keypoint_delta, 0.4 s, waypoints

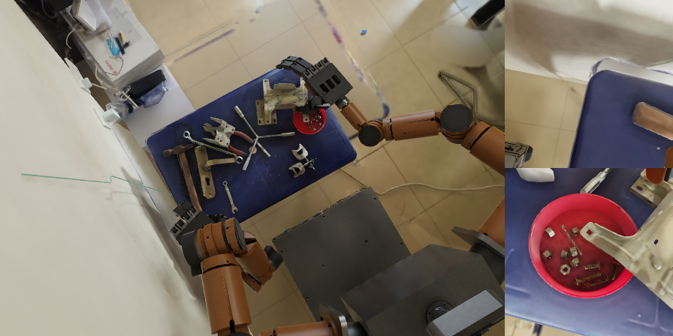R 162 1375 412, -47 86 -20, 8 -19 -98, 138, tips -94 -51 165, -172 -197 128, -148 -220 125, -37 -90 43, -19 -109 34. L -204 1389 -39, -13 98 12, -98 -14 13, 76, tips -94 68 154, -121 147 153, -97 166 151, -37 91 42, -18 109 35. Camera 1474, 0 99 10, 100 0 0

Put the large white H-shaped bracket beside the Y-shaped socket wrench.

R490531506518509469511502512t500495497i519517515m519518515r500500500 L500500500504501499495499500t500500500i499501500m499501500r500500500l500500499
